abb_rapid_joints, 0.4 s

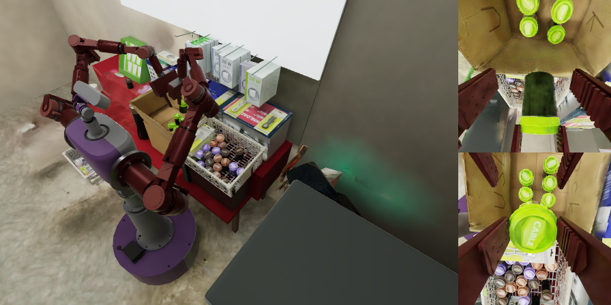R joints 27 105 -11 -43 126 86 -34, 493 87 313, 2 21 -98, 100 3 2, 43. L joints -38 55 24 -99 -137 63 -142, 486 148 280, 0 -47 -88, 100 0 0, 70. Camera -185 -802 1137, 50 41 -76, 63 -77 0
T_ROB_R: MoveAbsJ [26.5,104.7,-11.3,-43.4,126.3,86.1,-34.3], vmax, fine, tool0;
T_ROB_R: g_MoveTo 42.6;
T_ROB_L: MoveAbsJ [-37.8,55.1,24.1,-98.8,-137.1,62.5,-141.6], vmax, fine, tool0;
T_ROB_L: g_MoveTo 70.4;

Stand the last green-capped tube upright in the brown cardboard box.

T_ROB_R: MoveAbsJ [26.3,106.1,-10.7,-42.2,126.1,86.5,-32.3], vmax, fine, tool0;
T_ROB_R: g_MoveTo 31.5;
T_ROB_L: g_MoveTo 69.2;
